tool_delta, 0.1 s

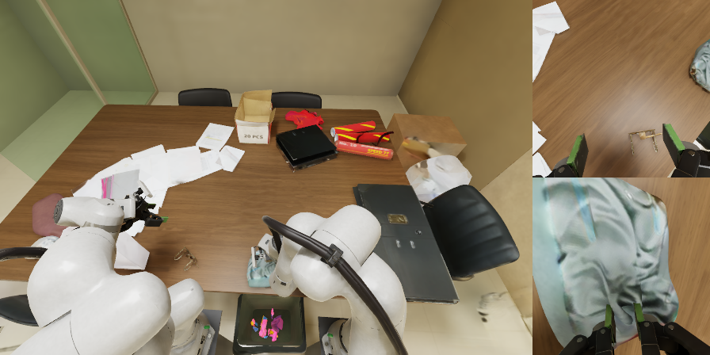R 39 1106 401, -2 98 18, -20 -18 96, 25. L -441 815 488, 42 79 45, 74 0 -67, 88. Camera 1187, -1 77 64, 100 1 0

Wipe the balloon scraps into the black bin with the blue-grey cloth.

R501498501500500500475 L500500500500500500500
